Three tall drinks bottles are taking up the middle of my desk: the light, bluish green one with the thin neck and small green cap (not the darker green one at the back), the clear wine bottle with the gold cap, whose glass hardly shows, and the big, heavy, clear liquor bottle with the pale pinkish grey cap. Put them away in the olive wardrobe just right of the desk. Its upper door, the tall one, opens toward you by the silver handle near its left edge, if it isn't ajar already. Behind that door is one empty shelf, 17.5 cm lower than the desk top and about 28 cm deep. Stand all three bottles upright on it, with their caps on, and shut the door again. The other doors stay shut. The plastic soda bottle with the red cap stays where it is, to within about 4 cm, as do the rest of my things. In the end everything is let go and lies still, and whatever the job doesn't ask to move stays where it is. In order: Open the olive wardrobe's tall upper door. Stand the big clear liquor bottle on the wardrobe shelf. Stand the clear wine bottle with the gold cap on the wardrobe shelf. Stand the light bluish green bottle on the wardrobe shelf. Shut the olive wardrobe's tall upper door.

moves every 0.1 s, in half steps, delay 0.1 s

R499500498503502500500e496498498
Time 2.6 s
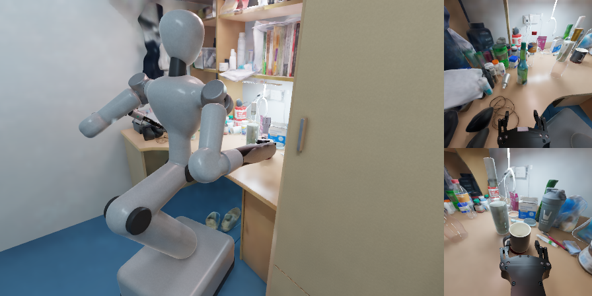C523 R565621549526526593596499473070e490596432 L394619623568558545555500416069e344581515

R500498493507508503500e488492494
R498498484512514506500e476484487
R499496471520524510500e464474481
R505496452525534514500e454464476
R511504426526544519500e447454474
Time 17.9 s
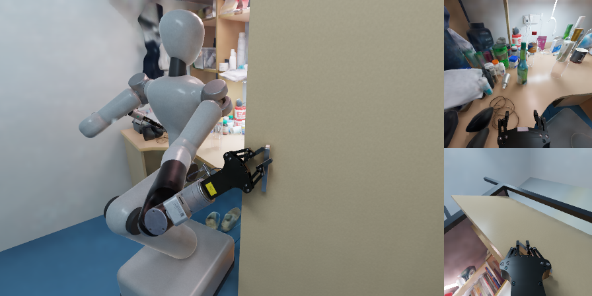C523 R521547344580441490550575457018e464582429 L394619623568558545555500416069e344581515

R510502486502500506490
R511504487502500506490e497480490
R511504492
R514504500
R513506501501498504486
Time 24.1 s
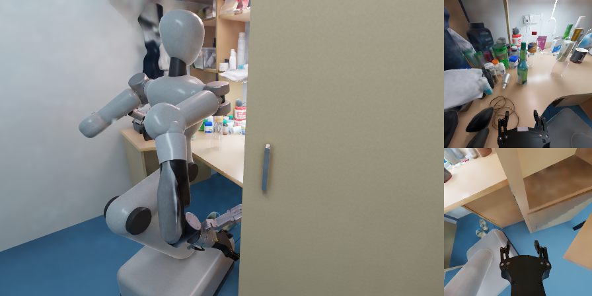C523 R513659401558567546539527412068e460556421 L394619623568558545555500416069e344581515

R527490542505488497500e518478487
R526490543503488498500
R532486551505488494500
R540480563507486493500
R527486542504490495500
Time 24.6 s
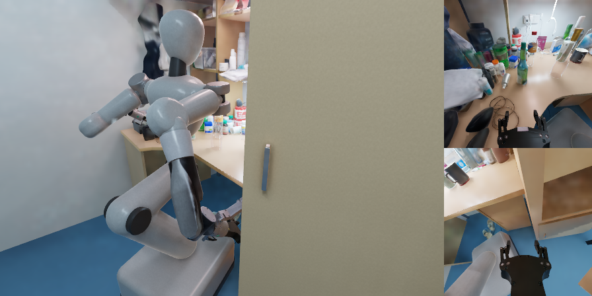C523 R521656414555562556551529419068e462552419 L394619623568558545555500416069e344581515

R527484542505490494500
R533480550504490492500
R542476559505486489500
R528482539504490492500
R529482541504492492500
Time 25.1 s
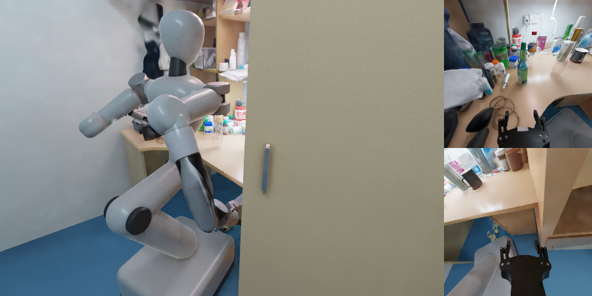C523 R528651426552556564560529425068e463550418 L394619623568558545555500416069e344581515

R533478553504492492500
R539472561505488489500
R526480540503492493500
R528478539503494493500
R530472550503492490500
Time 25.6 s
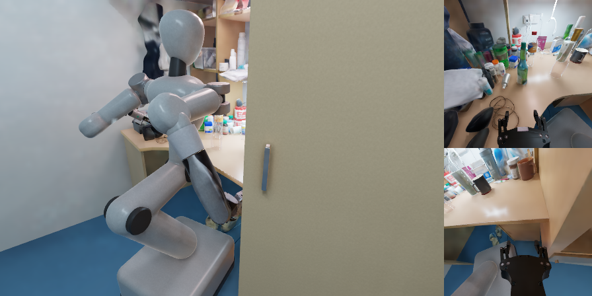C523 R535646437551551569567527431068e464549418 L394619623568558545555500416069e344581515

R535468556505490489500
R525476539503494490500
R520480532501496494500e484510509
R518480529501496494500e479512512
R521478529503496493500
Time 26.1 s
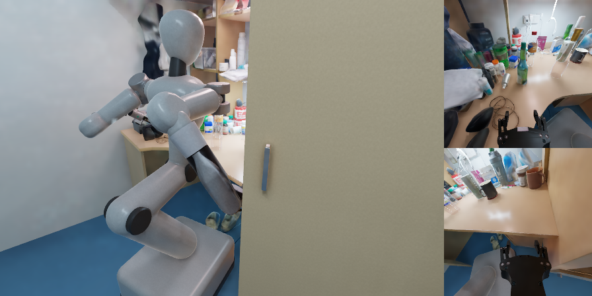C523 R541640448550546573573523436068e463548418 L394619623568558545555500416069e344581515

R515484524501498494500
R513488518502498496500
R509490513
R509490513500498497500e486512508
R509490513e483514510
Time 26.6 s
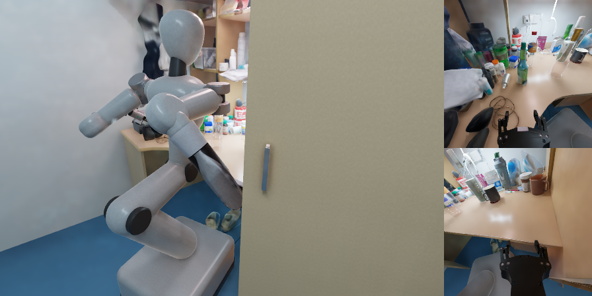C523 R543638453549544575575522438068e462549419 L394619623568558545555500416069e344581515

R511490512
R508492511500500497500
R507494507
R505496504
R504498502
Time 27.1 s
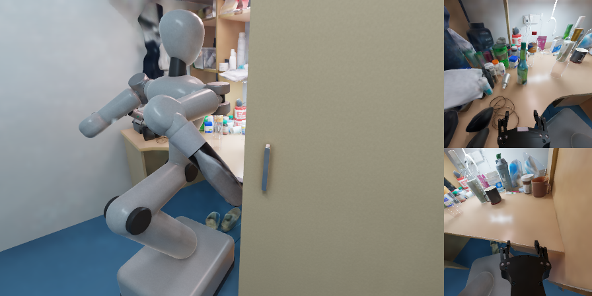C523 R545636455549543576576521438068e460551420 L394619623568558545555500416069e344581515

hold
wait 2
R508502514504498499500e504510499
R519510558510496500500e514530495
R535518618518490502500e529556492
R545512680527484503500e547582494
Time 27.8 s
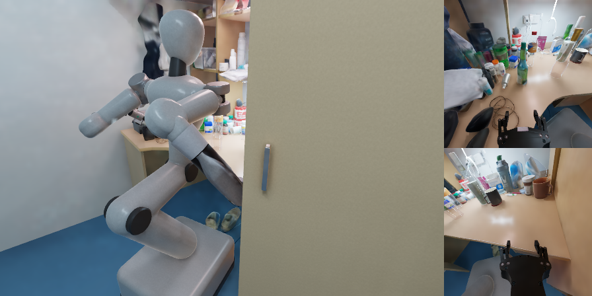C523 R548638465547539579577525441068e464557420 L394619623568558545555500416069e344581515

R552496728531478502500e565602498
R548466763533472498500e582616508
R537430783531468492500e596622520
R522394782527466486500e609618535
R505362765521466478500e618608548
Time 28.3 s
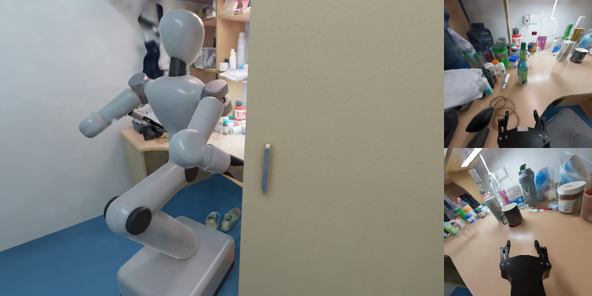C523 R559630528528519594588535467068e483581423 L394619623568558545555500416069e344581515

R488338737518468470500e621592559
R474326701514472465500e621574566
R466328659512478462500e612556567
R464342619509484461500e600536564
R466366583508490467500e583522554
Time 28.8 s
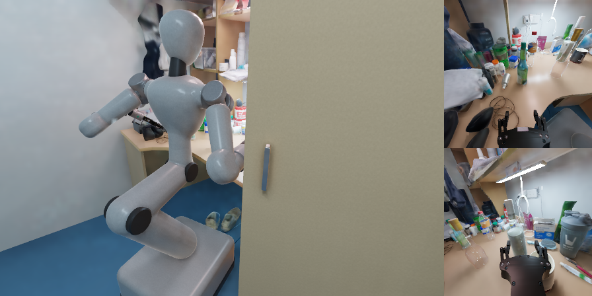C523 R554592573511506599599509488068e508599436 L394619623568558545555500416069e344581515

R472398554507494473500e563510541
R480438531504496482500e539504527
R490474514503498493500e517502513
R498492504
hold
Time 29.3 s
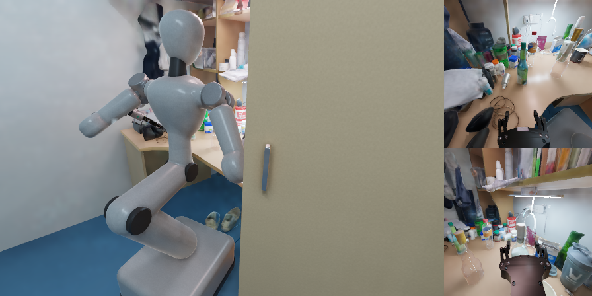C523 R550578581509501600600497491068e520601444 L394619623568558545555500416069e344581515

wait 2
R502510520498498501491
R506518543495498503491
R506526560492498503493
R503526566495496503500
R504528564
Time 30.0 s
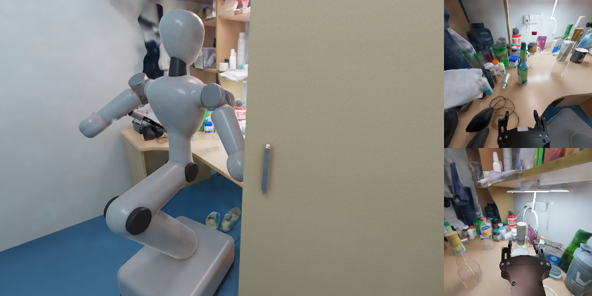C523 R551583591507505600600499493060e524603451 L394619623568558545555500416069e344581515

R506526557498498501500
R504520547
R502516540498500501500
R499510523498500501460
R499502508500498500460
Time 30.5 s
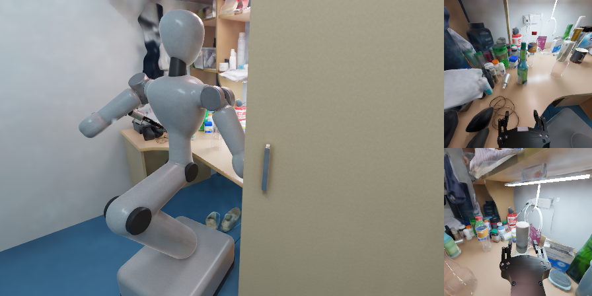C523 R552588601507507600600500493049e528606461 L394619623568558545555500416069e344581515

R501502502500500500460
R501502502500500500468
R501502502500500500468
R500502500500500500468
R503486498
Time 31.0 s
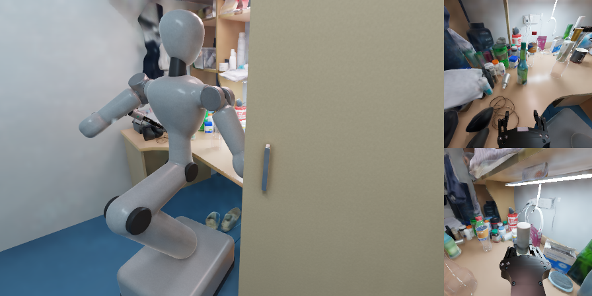C523 R552588602506507600600500494032e529606462 L394619623568558545555500416069e344581515

R505470497498498501490
R504446495500496503490
R500422493503494500490
R492400489507492500490
R491396487506492498490
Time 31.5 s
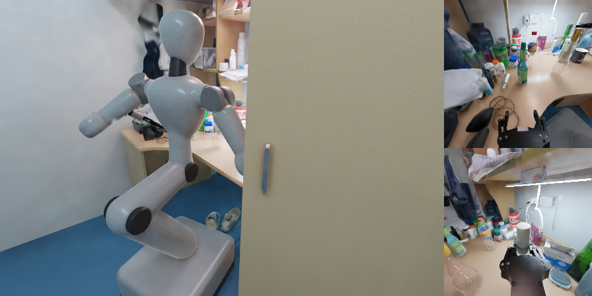C523 R552580600502512599600504497032e532605463 L394619623568558545555500416069e344581515

R491426491508494497490
R495454496509498496490
R497476500506500498490
R494478499
R494476499
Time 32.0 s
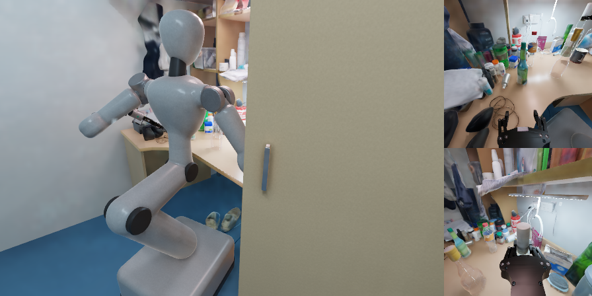C523 R552574599501511599600503499032e535604465 L394619623568558545555500416069e344581515

R494476499506498498490
R497482500
R500488500
R500494500
R500496500
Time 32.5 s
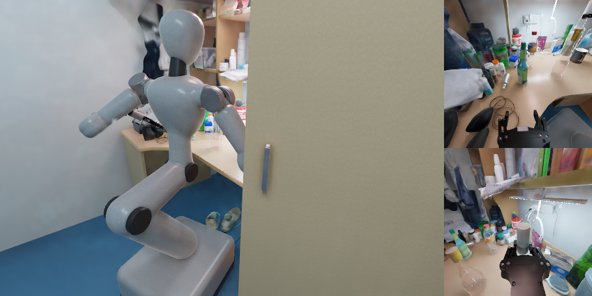C523 R551571599500509600600503499032e535604465 L394619623568558545555500416069e344581515

hold
hold
R498502497e499500496
R492506489501496502490e495498486
R484518477501490504490e489498471
R474528464500486507490e482494454
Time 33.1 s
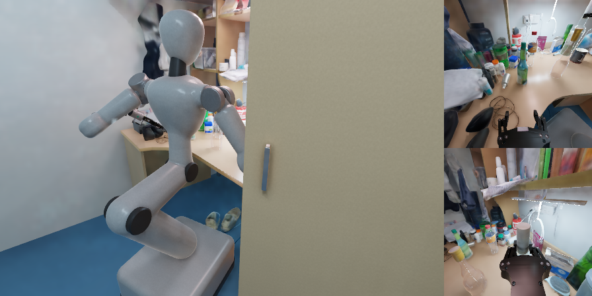C523 R549571597496507600600504503032e533603461 L394619623568558545555500416069e344581515

R468536452500484507490e477490440
R458538441500482507490e473484428
R453540430500478507490e470476420
R443538420500474507490e468466414
R436536410500472507490e467456413
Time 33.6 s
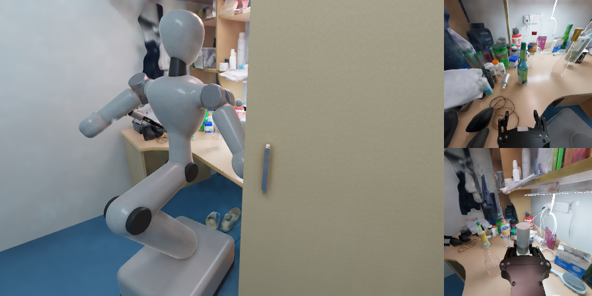C523 R538577581477503597597508523032e527598445 L394619623568558545555500416069e344581515

R429532403499470506490e467444413
R424528397498468504490e470434416
R421524392497466502490e473426421
R417520390497464502490e479420429
R417514390497462502490e483416438
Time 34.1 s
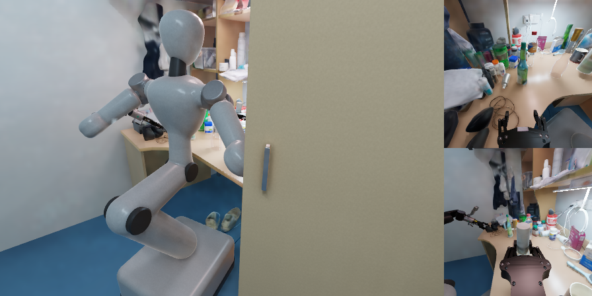C523 R518580556449500586586507551032e521583427 L394619623568558545555500416069e344581515

R419510393496462501490e488414449
R424508397494464502490e491416457
R430504402495466503490e494420467
R439502411495468503490e497426475
R450500423495472503490e500436483
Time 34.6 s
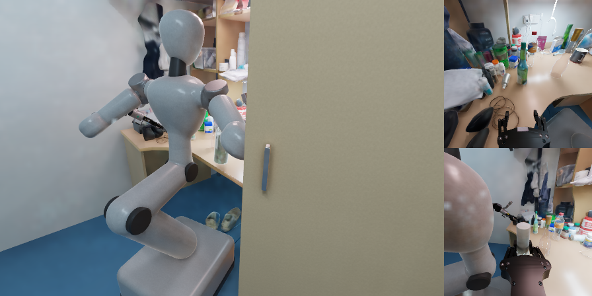C523 R499580530423502564564504577032e519565417 L394619623568558545555500416069e344581515

R460498437493478505490e502446489
R472498454495484506490e501458492
R485500472496492505490e502474496
R495500489496498505490e499488498
R499498498496500505490
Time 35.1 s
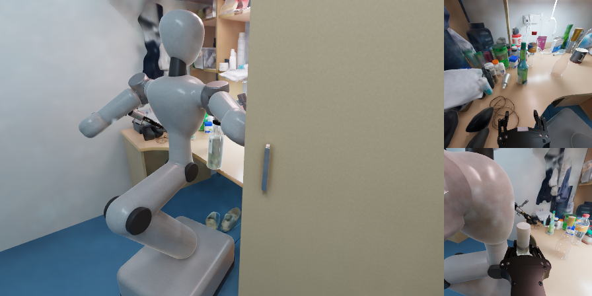C523 R492580520416502554554505584032e519556415 L394619623568558545555500416069e344581515

R500498500496502505490
R500500500496502505490
R503500500496502505490
R503500500496502505490
hold
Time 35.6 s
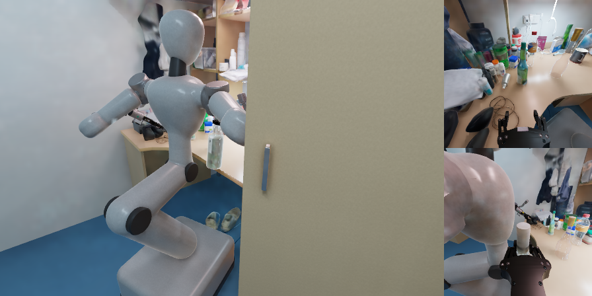C523 R492580520416502554554506584032e519555415 L394619623568558545555500416069e344581515

hold
hold
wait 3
R492528489492502499490
R481554477486504498490
R476566470483504497490
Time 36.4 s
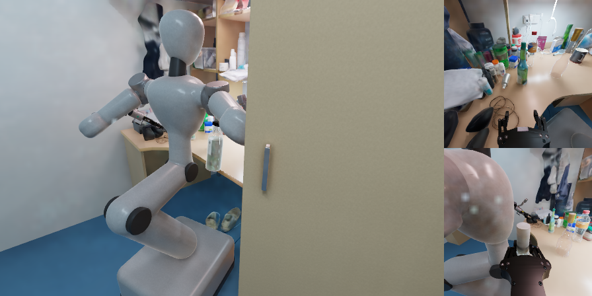C523 R491585518417505555555511583032e517554414 L394619623568558545555500416069e344581515

R484542482489504498490
R491546484493506497490e468504493
R493560483498510497490e463508492
R495570479498514497490
R495546486498510497490
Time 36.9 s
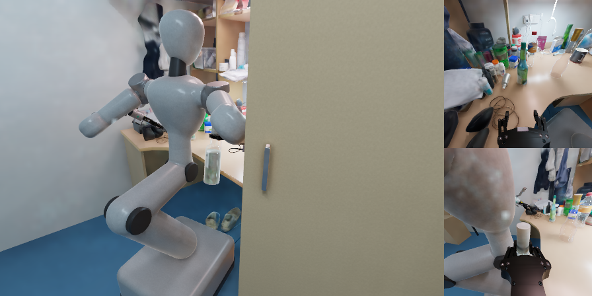C523 R488600513421511561562514577032e509554412 L394619623568558545555500416069e344581515

R508546487500516497490
R521556485505522497490
R526566481503526498490e476504497
R531558478502530499490e476498497
R532556470500532500490
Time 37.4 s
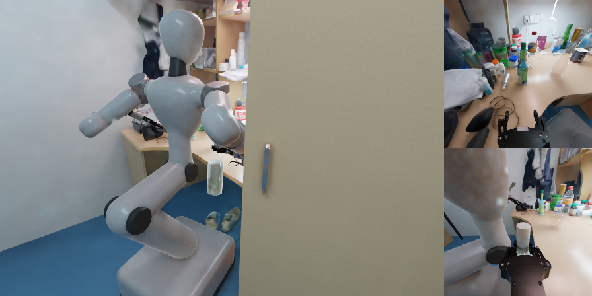C523 R494613509435511576576511564032e502555411 L394619623568558545555500416069e344581515

R525544473500524500490
R526538471502526499490
R534540466502534499490e473494500
R525534473499526498490e490490500
R520530466497524500490
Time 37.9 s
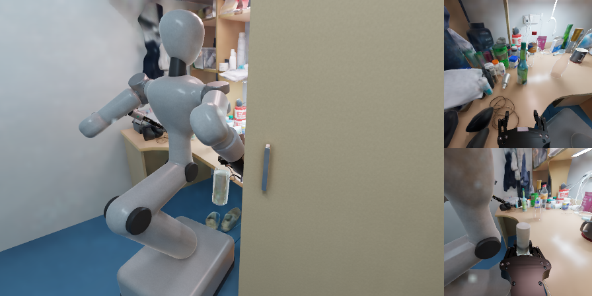C523 R502624502458511590590511541032e493555411 L394619623568558545555500416069e344581515

R527534459499532498490
R520528469497522500490
R517524468499522498490
R528524460499532496490
R535532446497540495490
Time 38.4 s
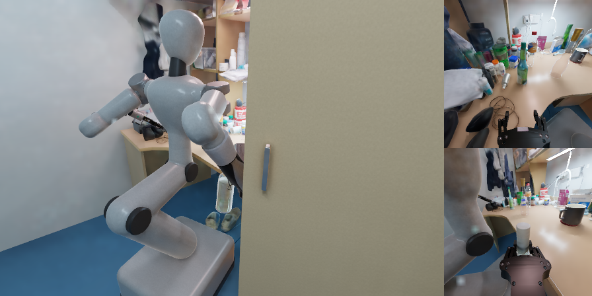C523 R509630493482512598598510517032e485555412 L394619623568558545555500416069e344581515

R532528445498540497490
R533524442497540495490e434512518
R530522442497540495490e432514522
R535518438497540495490
R532516435497538495490
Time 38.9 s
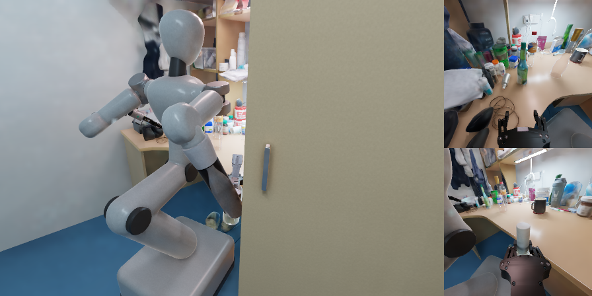C523 R518636478519514597598508479032e472556415 L394619623568558545555500416069e344581515

R518510460497522495490
R515508460497522495490
R520506446497528495490
R515506452496524498490
R512502452496522498490e472504515
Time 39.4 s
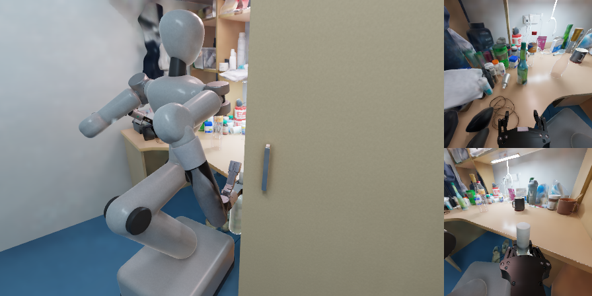C523 R524638465543516589590505456032e465557418 L394619623568558545555500416069e344581515

R517500438497526495490e468506518
R517502441497524495490
R510500446496522498490
R513496439496524498490
R514496434495526496490
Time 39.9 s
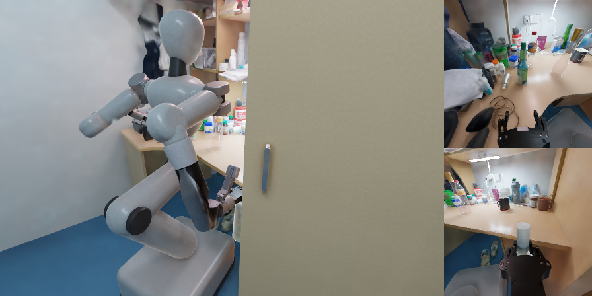C523 R528638450563516576577503436032e460558421 L394619623568558545555500416069e344581515

R513494432495524496490
R513492432495522496490
R514490426495524496490
R507494455496514498490
R507492455497514500490
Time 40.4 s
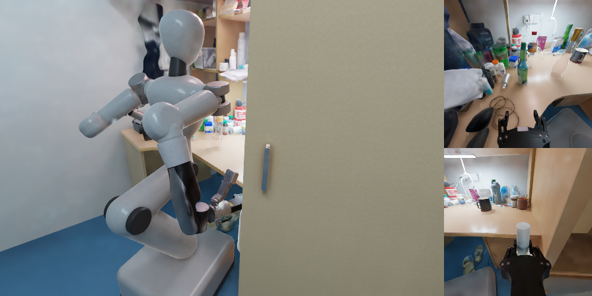C523 R532636434578516561562499421032e457558423 L394619623568558545555500416069e344581515

R514488441498518497490
R517484424495522496490e485506510
R512488447496514498490
R516486450498514497490
R524482441499518496490
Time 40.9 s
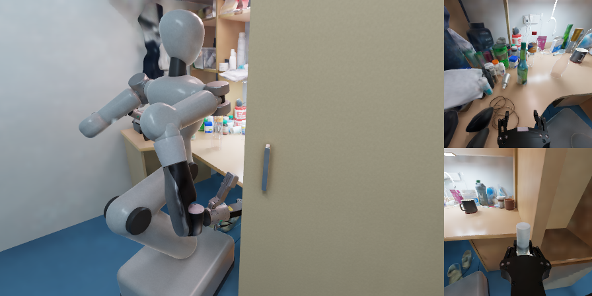C523 R535633420587515548549499413032e455558425 L394619623568558545555500416069e344581515

R529478430497520495490
R521484450498514497490
R528484453498514497490
R540482449499516496490
R550476440500518493490
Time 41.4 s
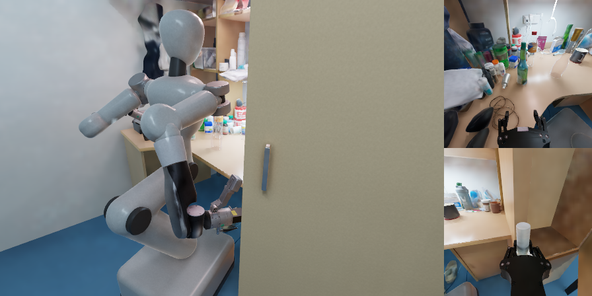C523 R542629406594512532533498406032e456559424 L394619623568558545555500416069e344581515

R535482460498510494490
R542486470498510494490
R558488468501512494490
R573484468501512492490
R554486479500508493490e515518497
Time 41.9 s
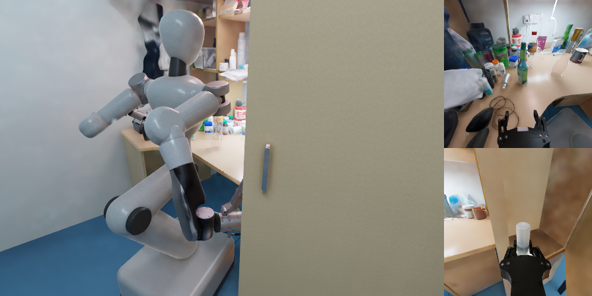C523 R554627397598507520521499402032e460561422 L394619623568558545555500416069e344581515

R555488488501506494490e517516496
R565490491501504494490
R581486496500502493490
R562490497
R558492503499500496490
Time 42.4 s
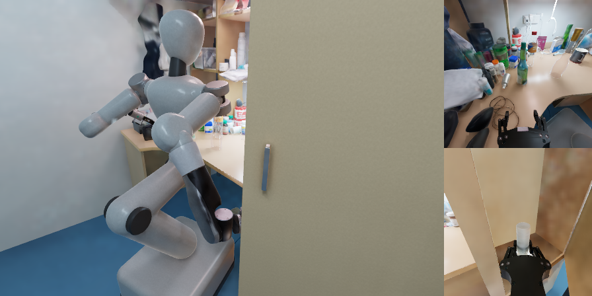C523 R568626394599504515515501401032e467564419 L394619623568558545555500416069e344581515

R568492503
R580488509
R562488507
R560490511499496498490e527516496
R570492512e532520497
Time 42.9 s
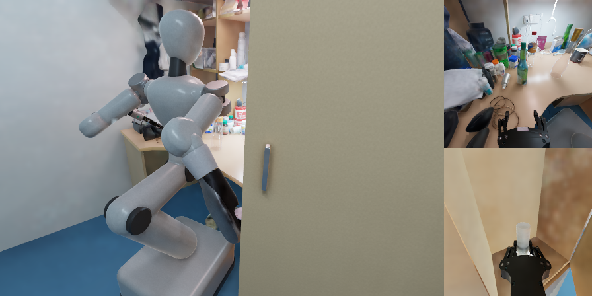C523 R583627395599505515515502401032e475567417 L394619623568558545555500416069e344581515

R581486514498494497490
R560486511497494495490
R559490514496494498490
R569494517497494500490
R581492524497492500490
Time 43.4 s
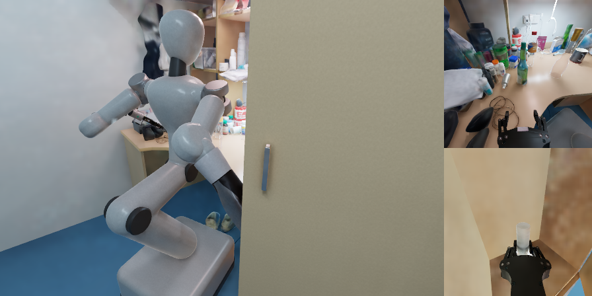C523 R598627398598505519518503402032e483570416 L394619623568558545555500416069e344581515

R560492519497494500490
R550494516494496499490
R548498515496496501490
R549496517497494500490
R540494515497494500490
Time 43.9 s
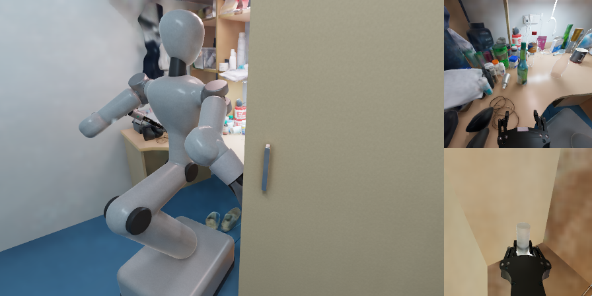C523 R611628402597508522522502402032e493572415 L394619623568558545555500416069e344581515

R534494510
R529494509
R519492506
R511498505496496498490
R506504501496494498490
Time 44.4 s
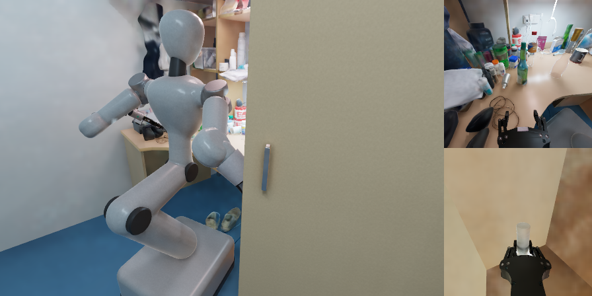C523 R615629404597508523523502403032e498573416 L394619623568558545555500416069e344581515

R505506504496494498490
R507504503496496498490
R508504504496494498490
R507498503
R506496501
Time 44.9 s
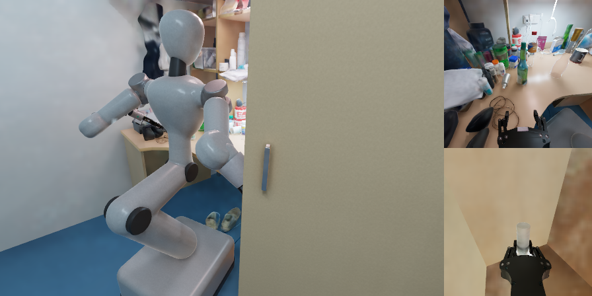C523 R615632404596509527527501404032e500575417 L394619623568558545555500416069e344581515

R504496502
R504496502
R504496502
R503496500
hold
hold
